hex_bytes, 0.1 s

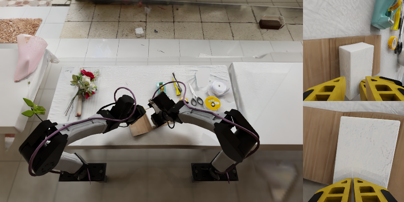R 24 861 346, -39 90 18, 79 23 56, 1. L -47 828 367, 55 72 43, 65 -69 32, 23. Camera 911, 0 88 47, 100 0 0

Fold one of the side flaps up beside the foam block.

800800800800800800FC97F87857B88647FA806C22
